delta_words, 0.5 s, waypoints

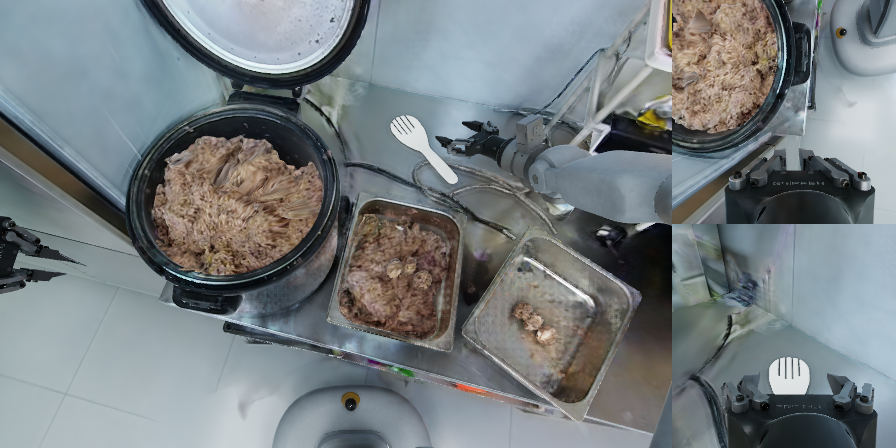R 281 726 573, -45 51 73, 85 0 52, 81. L -373 478 147, 8 98 20, -15 21 -97, 16. Camera 876, 0 91 40, 100 0 0

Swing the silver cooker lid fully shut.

R left 135 up 146 away 18 tipaway 6 ccw 20 tipleft 16 open 1 L right 1 down 1 near 3 tipaway 0
